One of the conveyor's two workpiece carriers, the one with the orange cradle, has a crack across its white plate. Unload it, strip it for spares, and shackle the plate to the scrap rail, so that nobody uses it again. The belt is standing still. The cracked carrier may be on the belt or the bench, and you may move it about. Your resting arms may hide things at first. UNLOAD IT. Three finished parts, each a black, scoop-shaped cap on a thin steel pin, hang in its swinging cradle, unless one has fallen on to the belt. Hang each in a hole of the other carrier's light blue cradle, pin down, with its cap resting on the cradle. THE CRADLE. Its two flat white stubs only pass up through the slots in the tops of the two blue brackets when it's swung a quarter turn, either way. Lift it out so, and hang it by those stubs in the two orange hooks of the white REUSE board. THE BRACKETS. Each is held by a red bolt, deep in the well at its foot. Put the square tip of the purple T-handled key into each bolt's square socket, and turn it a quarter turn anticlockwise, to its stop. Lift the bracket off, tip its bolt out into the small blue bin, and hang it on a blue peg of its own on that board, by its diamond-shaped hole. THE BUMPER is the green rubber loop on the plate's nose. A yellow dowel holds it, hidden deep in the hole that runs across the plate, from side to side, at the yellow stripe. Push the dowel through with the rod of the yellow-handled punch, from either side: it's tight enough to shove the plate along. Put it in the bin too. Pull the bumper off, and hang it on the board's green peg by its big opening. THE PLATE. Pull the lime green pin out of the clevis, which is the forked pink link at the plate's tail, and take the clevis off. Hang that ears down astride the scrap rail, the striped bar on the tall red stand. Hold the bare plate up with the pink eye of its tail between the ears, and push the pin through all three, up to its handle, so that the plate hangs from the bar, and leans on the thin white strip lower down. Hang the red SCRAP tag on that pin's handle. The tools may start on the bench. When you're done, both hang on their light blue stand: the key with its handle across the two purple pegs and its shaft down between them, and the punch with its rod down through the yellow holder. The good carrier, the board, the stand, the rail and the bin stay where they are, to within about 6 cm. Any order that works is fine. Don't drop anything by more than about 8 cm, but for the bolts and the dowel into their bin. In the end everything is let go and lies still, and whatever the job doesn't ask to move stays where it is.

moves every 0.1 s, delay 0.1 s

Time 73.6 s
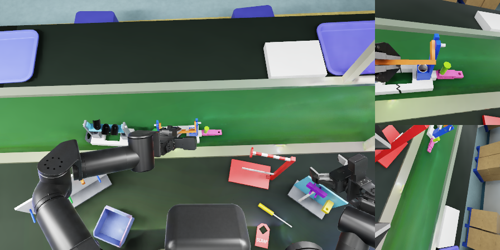C568 R614749321467558575592501539107e596739209 L488781360532578553505555417008e409696292

L499495499482500500493
L499495500482500500493
L499495500483500500493
L499495500483500500493
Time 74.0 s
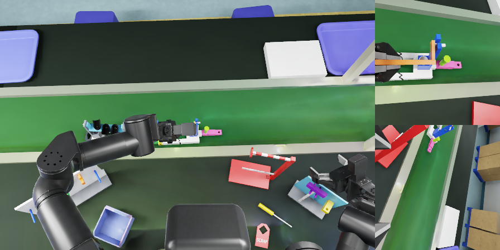C568 R614749321467558575592501539107e596739209 L488779359533589530505530405008e412691295

L499495501483499500493
L500495502484499500493
L500495502485500500493
L499498502492500500493
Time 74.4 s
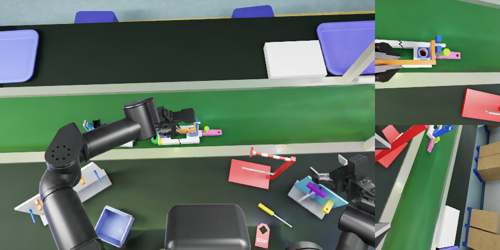C568 R614749321467558575592501539107e596739209 L488777358534594503505501400008e418688299

L499500503
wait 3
L500498500
L500496500
L500494500
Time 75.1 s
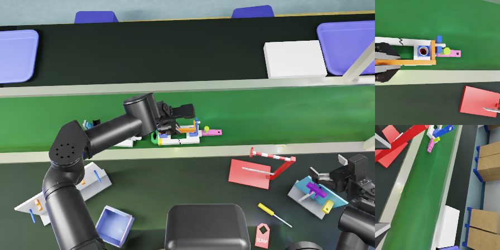C568 R614749321467558575592501539107e596739209 L488776358534594502505500400008e420688300

L500493500
L500493501
L500495501
L501494501
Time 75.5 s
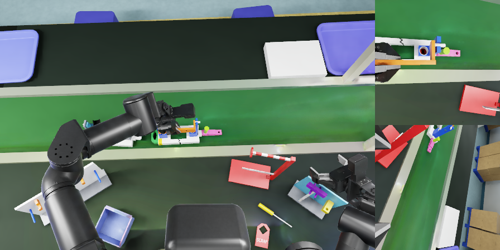C568 R614749321467558575592501539107e596739209 L488775358534594502505500400008e419687300

L500493501
L500492501
L501492501
L501492501
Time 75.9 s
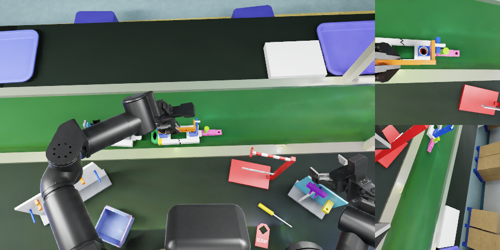C568 R614749321467558575592501539107e596739209 L487773358534594502505500400008e419686300

L501494501
L500496501
L501498501
L501498501
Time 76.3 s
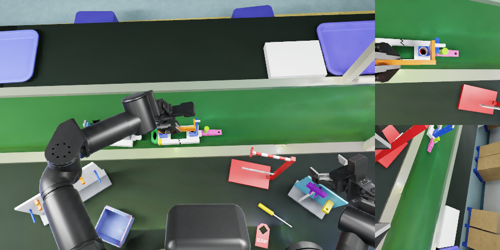C568 R614749321467558575592501539107e596739209 L488772358534594502505500400008e418685299

L501498501
L500498501
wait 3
L497487497501499500493
L493474494502499501493
L487480491506499501493
L482493486508498501493
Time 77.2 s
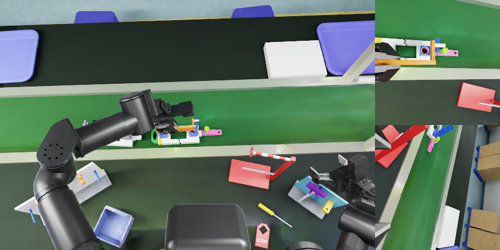C568 R614749321467558575592501539107e596739209 L485764356533594507507505400008e413682297

L478503479506498502493
L479504479506498503493
L479504479506498502493
L479504479506498502493
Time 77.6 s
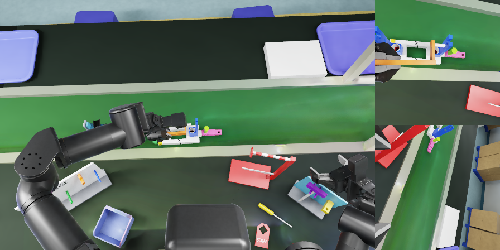C568 R614749321467558575592501539107e596739209 L478765349530594516509514401008e404681291

L477505479506497503493
L479505479506497502493
L477505476507497502493
L473506474507497503493
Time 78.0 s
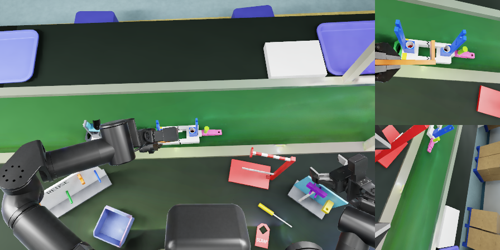C568 R614749321467558575592501539107e596739209 L468766341525592530514527405008e394681282

L472506472507497503493
L482505482505498502493
L483505481505498502493
L478504479508498503493
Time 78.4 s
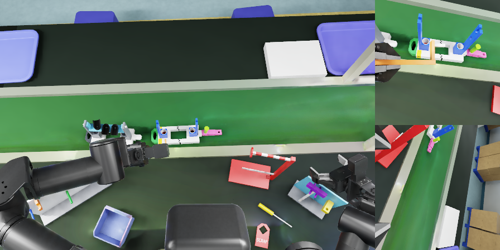C568 R614749321467558575592501539107e596739209 L460767334521590538516535408008e387682273

L472507472507497503493
L482505481504498502493
L482505481504498502493
L477504480508497502493
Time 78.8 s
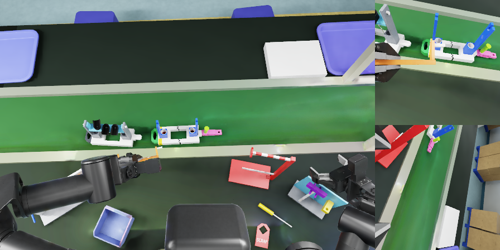C568 R614749321467558575592501539107e596739209 L451767326516585550517547414008e381682261

L471508472507496503493
L482506480504498502493
L482505481505498502493
L475503481509497502493
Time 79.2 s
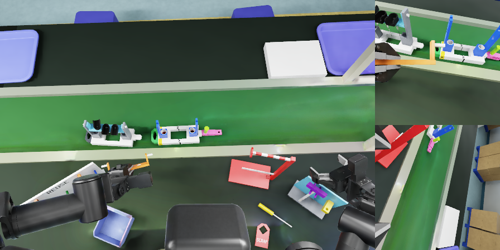C568 R614749321467558575592501539107e596739209 L442769319512581558518555419008e377682250

L469508473507496503493
L480507480504497502493
L481507482505497501493
L475504483509497502493
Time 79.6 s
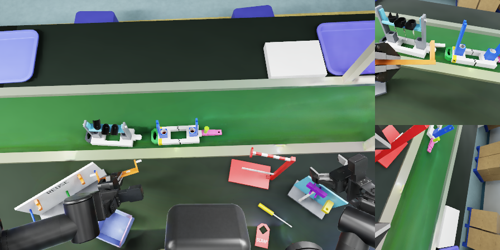C568 R614749321467558575592501539107e596739209 L433769313507572570519567429008e375681236

L466509475508495504493
L478507482504496503493
L478507483504497502493
L473503486509497503493
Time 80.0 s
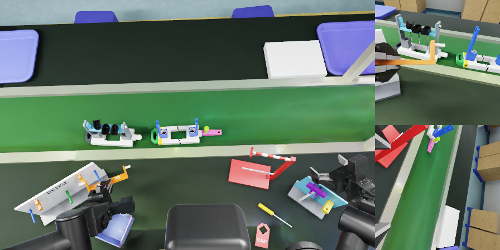C568 R614749321467558575592501539107e596739209 L423770307501565576520574436008e375679227

L463509479508495504493
L466507480509495504493
L465507480510495504493
L467507481510496504493
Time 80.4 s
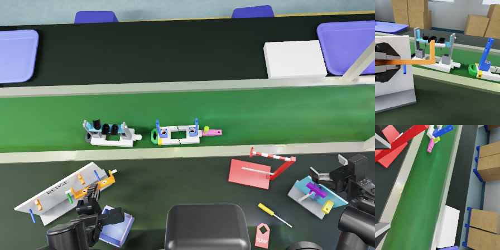C568 R614749321467558575592501539107e596739209 L410771301493552585520585450008e375676220

L469507482508496504493
L474506485507497503493
L475504487507498503493
L476504487507498503493
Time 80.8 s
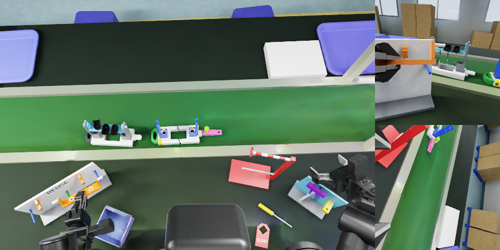C568 R614749321467558575592501539107e596739209 L398773295486539591518591463008e376676218

L486503491504498502493
L489504493503499501493
L489501495504499501493
L487503493503498502493
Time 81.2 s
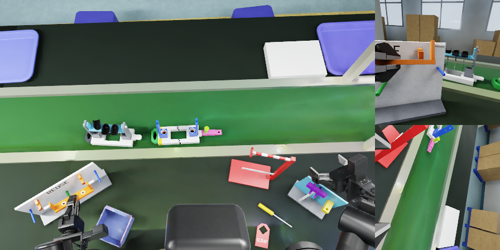C568 R614749321467558575592501539107e596739209 L391773291482531593516594471008e376677218

L491502494503499501493
L493503496502500501493
L494502496502500501493
L496501497
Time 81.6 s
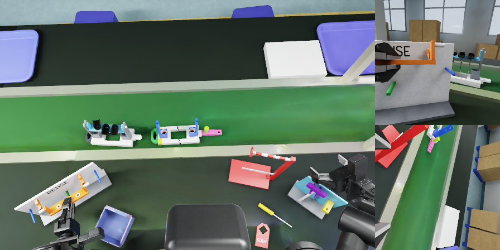C568 R614749321467558575592501539107e596739209 L388774290480528594515596475008e375678219

L496501496501499500493
L495501496502499501493
L496502497
L497502498501500500493
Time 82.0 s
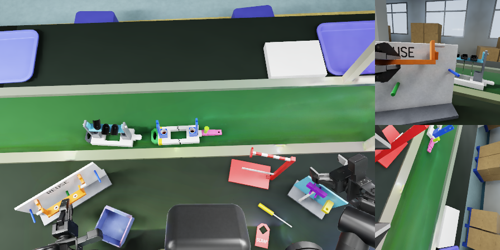C568 R614749321467558575592501539107e596739209 L386774289479525594514596478008e375678220

L499501498
hold
hold
hold
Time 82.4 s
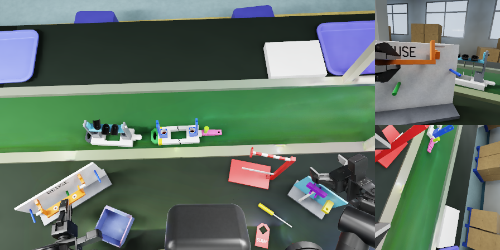C568 R614749321467558575592501539107e596739209 L385774288479524595514597478008e375679221

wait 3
L496501507
L492502514
L491501518501501500493
L492501518
L494506512
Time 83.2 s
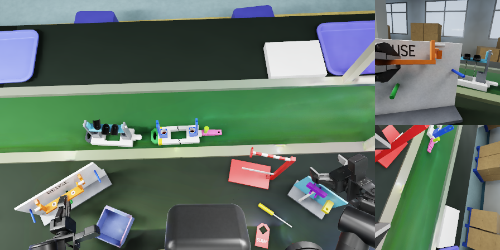C568 R614749321467558575592501539107e596739209 L382775293479525595515596478008e375680223

L497510507
L500510503
L501507501
L501503500
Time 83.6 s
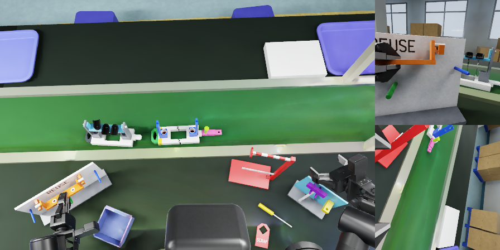C568 R614749321467558575592501539107e596739209 L381778296479524595514597479008e375682228

hold
L500501500500500500523
L500501500500500500523
L500500500500501500518
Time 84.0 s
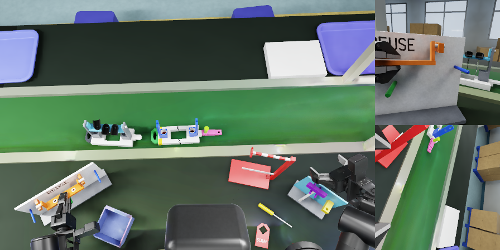C568 R614749321467558575592501539107e596739209 L381779296480524595514597479018e375683229

L500500500500500500505
hold
hold
hold
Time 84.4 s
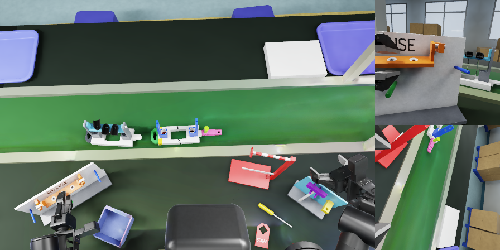C568 R614749321467558575592501539107e596739209 L381779296480524595514597479029e375682229

L503498489
L505495478
L504491471
L503487472
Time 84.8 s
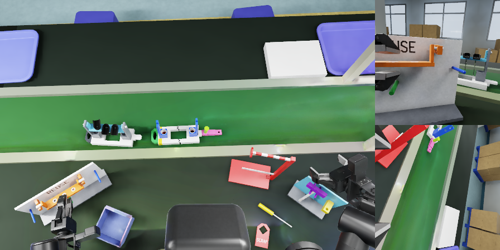C568 R614749321467558575592501539107e596739209 L383776289481523595514597479029e375680224

L502484474
L502482476e506482465
L500489485e505488476
L497497494
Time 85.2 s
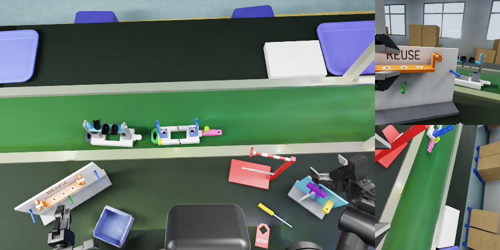C568 R614749321467558575592501539107e596739209 L385771281481524595514597479029e376676214

hold
hold
hold
hold
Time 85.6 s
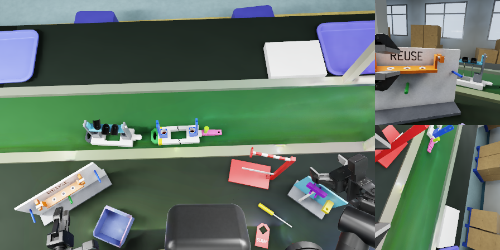C568 R614749321467558575592501539107e596739209 L384770281480524595514597479029e377675212

hold
hold
hold
hold
hold
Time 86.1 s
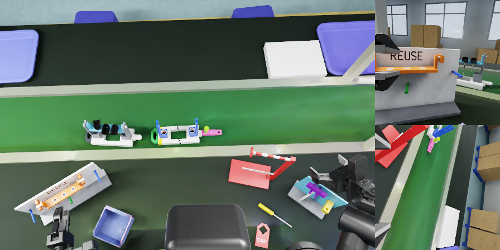C568 R614749321467558575592501539107e596739209 L384771281480524595514597479029e377675212

hold
hold
hold
hold
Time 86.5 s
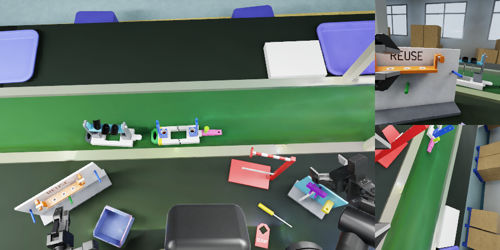C568 R614749321467558575592501539107e596739209 L384771281480524595514597479029e377675212

hold
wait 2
L503501504500501498500e499500505
L513505516500502491500e496503520
L529512530500502483500e493511540
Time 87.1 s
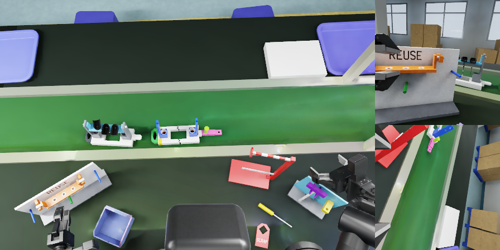C568 R614749321467558575592501539107e596739209 L386771283481525595520596479029e376677217

L547519539500501475500e495523553
L564526539500498469500e501535556
L574529532499495466500e508545551
L575529521497493467500e513548539
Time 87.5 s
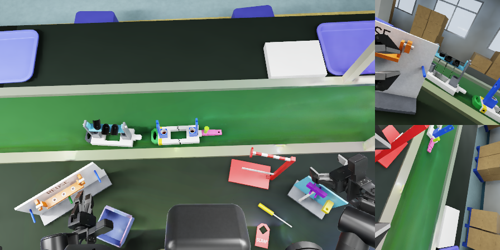C568 R614749321467558575592501539107e596739209 L405779298487529595554582482029e376685233

L561524513497492473500e514542526
L539515505498494482500e511529513
L516508499499497493500e505512504
L502503499
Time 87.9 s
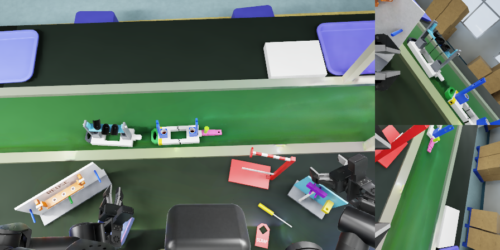C568 R614749321467558575592501539107e596739209 L425786303489535593579560486029e380699244

hold
hold
hold
L505502507500500498500e502504502
L519507524502501493500e508515510
